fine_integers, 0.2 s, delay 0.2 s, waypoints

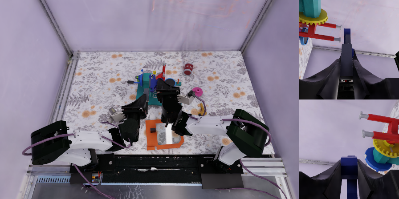R 319 -26 259, 100 -7 1, 0 -18 -98, 24. L 247 56 239, 100 -4 0, 0 20 98, 18. Camera -194 15 965, 51 2 -86, 1 -100 -1
31876,-2586,25876,-13057,11683,-13981,2388,24712,5554,23948,10811,12657,10291,1799

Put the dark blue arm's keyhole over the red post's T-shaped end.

31791,-2574,25707,-13121,11627,-13911,0,23358,5796,23818,10889,12578,10077,0
